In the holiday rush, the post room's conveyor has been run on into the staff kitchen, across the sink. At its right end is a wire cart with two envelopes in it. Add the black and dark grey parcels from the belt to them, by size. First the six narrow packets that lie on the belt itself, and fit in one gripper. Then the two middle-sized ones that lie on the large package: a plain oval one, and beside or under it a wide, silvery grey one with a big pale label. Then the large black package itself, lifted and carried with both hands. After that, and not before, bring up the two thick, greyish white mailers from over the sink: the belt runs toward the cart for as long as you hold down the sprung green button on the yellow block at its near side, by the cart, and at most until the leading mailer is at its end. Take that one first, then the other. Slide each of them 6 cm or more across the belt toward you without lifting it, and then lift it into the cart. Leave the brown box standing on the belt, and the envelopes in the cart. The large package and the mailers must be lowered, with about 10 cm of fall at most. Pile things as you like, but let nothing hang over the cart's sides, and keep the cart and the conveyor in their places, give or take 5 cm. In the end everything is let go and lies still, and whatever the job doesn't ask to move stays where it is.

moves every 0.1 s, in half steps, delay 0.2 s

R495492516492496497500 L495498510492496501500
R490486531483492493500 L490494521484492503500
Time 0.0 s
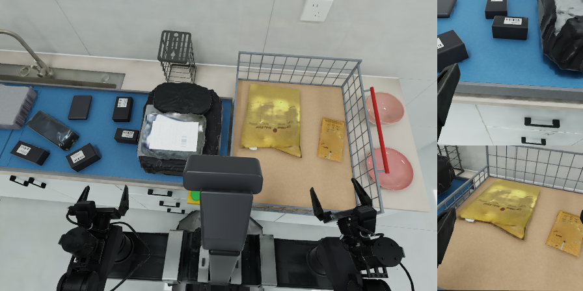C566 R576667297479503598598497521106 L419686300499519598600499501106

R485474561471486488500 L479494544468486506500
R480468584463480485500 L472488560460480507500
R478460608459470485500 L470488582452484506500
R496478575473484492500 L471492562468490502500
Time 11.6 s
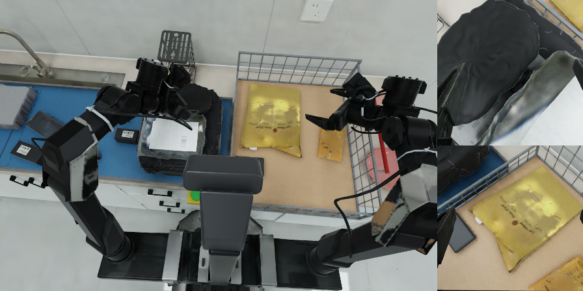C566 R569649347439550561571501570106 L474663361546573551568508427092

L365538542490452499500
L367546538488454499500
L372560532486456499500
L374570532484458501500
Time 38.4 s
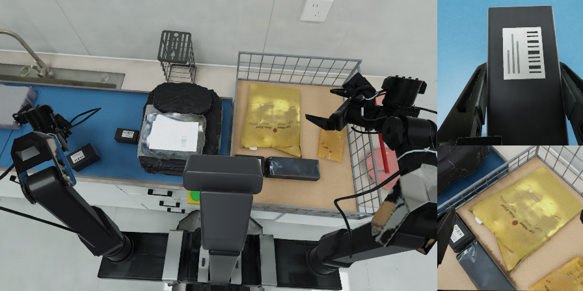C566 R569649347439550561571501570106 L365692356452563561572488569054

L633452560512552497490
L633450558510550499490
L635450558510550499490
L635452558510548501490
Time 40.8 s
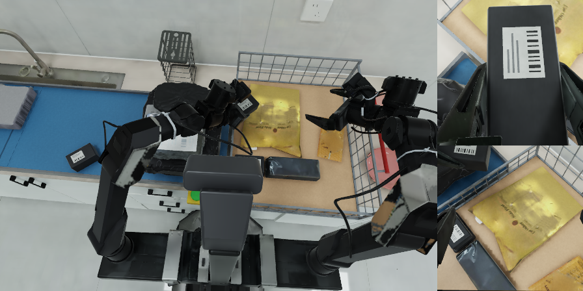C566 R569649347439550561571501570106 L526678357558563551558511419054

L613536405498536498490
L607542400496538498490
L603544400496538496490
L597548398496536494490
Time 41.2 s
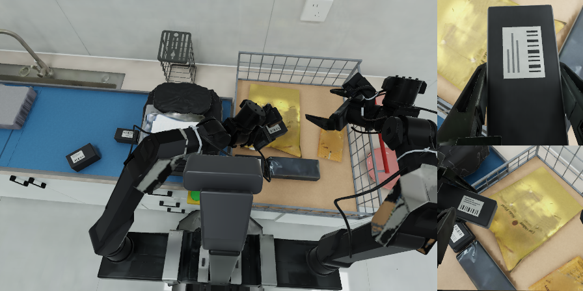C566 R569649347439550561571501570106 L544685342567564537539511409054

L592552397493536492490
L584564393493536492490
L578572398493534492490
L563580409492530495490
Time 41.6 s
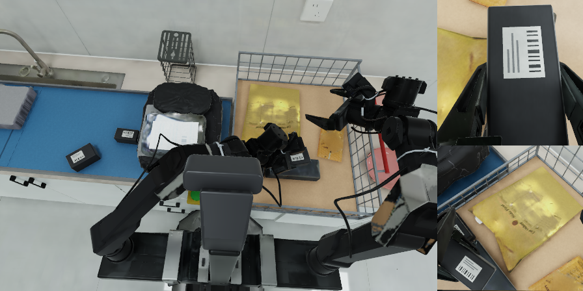C566 R569649347439550561571501570106 L565697320577562513513505401054

L552582420492526495490
L534568445496518496490
L523552462498512496490
L514536479500506494490
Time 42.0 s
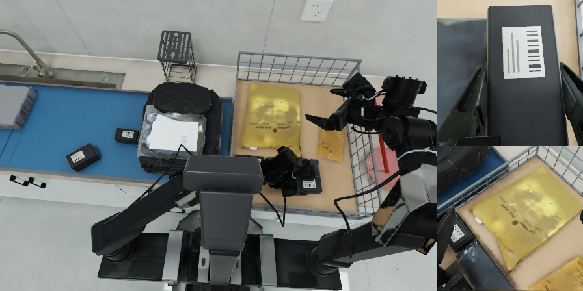C566 R569649347439550561571501570106 L574712306579561497497500400054

L509536487
L503524490500504500514
L501510492500502500509
L502502494500502500507
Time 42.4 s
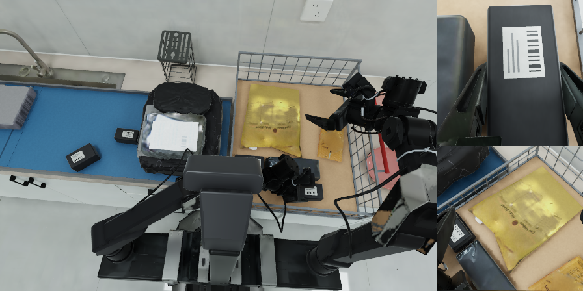C566 R569649347439550561571501570106 L576720303581559494493500400054

L502494496
L500498496
L500500496
L502498496
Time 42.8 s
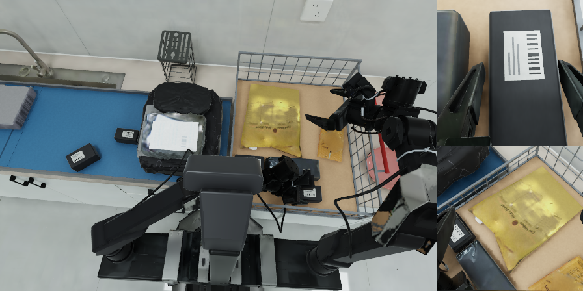C566 R569649347439550561571501570106 L576720303581559494492500400062

L502498496
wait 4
L490478503
L482458505
L461424521496498500500
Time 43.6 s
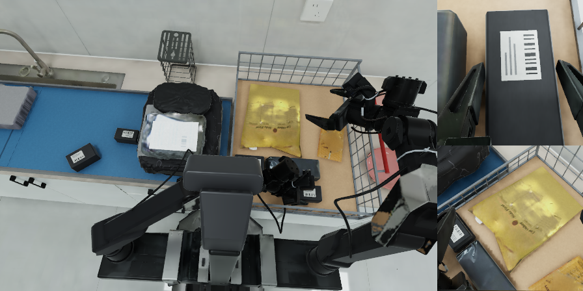C566 R569649347439550561571501570106 L576720302581559493492500400062

L444408534492496503500
L424404558490492505500
L413408571488490507500
L401420574486488507526
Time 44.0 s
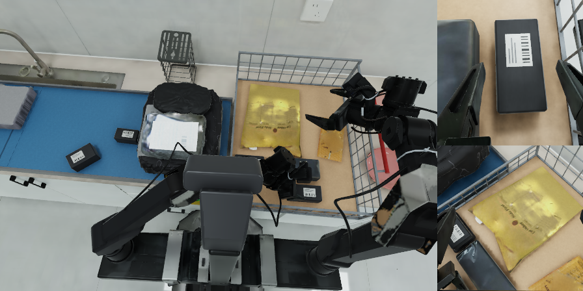C566 R569649347439550561571501570106 L569705305580559491491497400062

L397426574486488505526
L393432572486488505515
L391436570488486505500
L389438569488486503500
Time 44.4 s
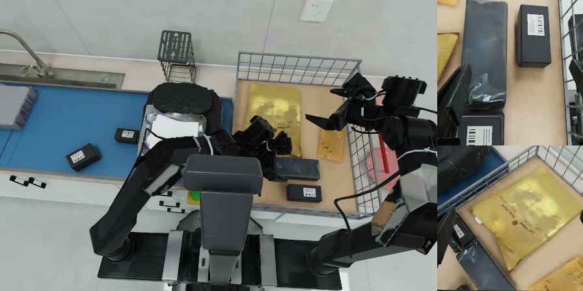C566 R569649347439550561571501570106 L550689318579561490497487401086

L387440565490488501500
L383444565494486498500
L380444563496484498500
L378448559498484498500
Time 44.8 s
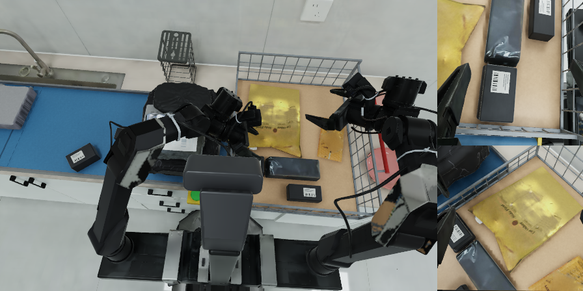C566 R569649347439550561571501570106 L529677330579561491505479402087

L376452558500484498500
L372460554504482498500
L370466552506480498500
L365474544506480500500
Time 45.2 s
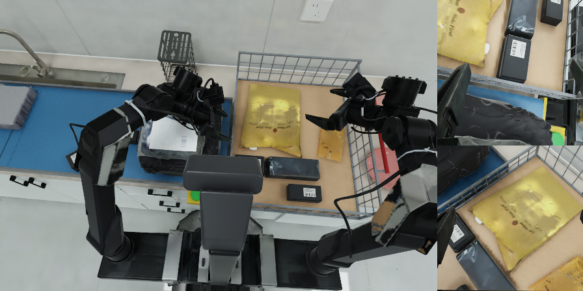C566 R569649347439550561571501570106 L506667341580559497513478403087

L363486539506480504500
L358498529505478508500
L357504519503478510500
L356512509501478510500
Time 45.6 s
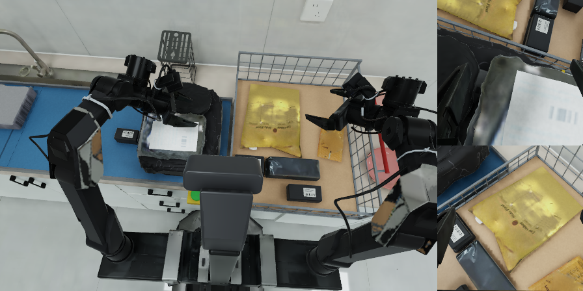C566 R569649347439550561571501570106 L480662349580559510523484404087

L358518503501476512500
L359526493499476514500
L360528485497476514500
L360532479495476514500
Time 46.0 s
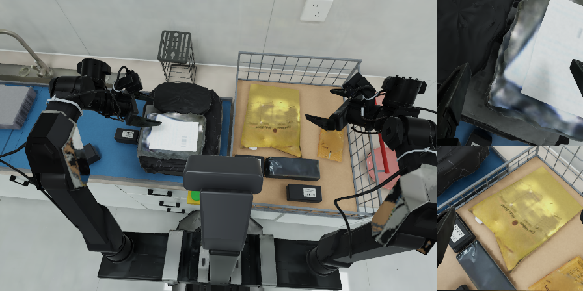C566 R569649347439550561571501570106 L452664350574564521536490407087

L362536474495478514500
L364540472493480515500
L363546470491480515500
L365550468491484517500
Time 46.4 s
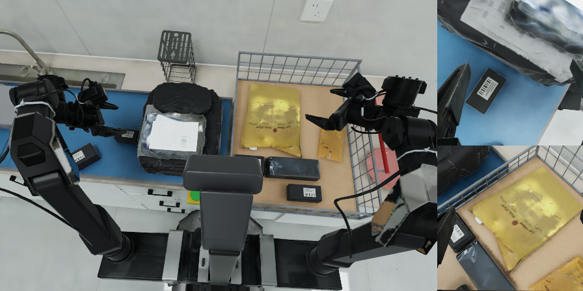C566 R569649347439550561571501570106 L426669346563571530547496412087

L367550466493486517500
L371556464491490515500
L373562462491492517500
L391566464491494515500
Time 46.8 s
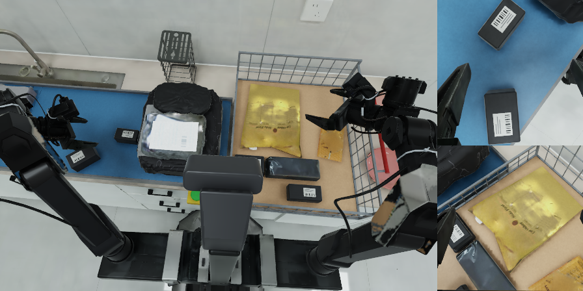C566 R569649347439550561571501570106 L400679339552579532554499416087

L407568467493496513500
L438554475494498506500
L460542481494496502500
L481522489
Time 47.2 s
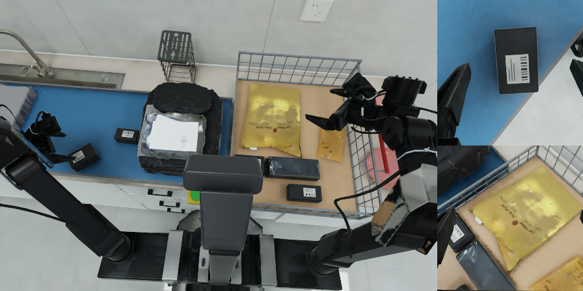C566 R569649347439550561571501570106 L380690333543586529555502416087

L492508495
L498502496
L498502496
L498502496
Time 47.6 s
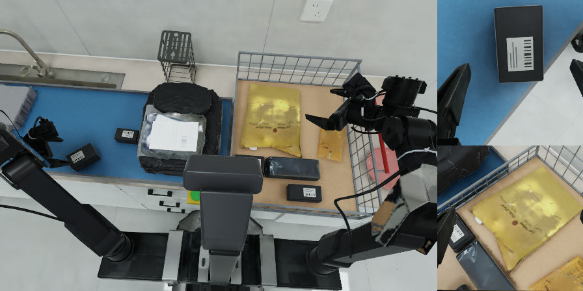C566 R569649347439550561571501570106 L377694332542586528556500417087

L498504496
L498502498
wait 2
L502514502
L508526505
L519546509
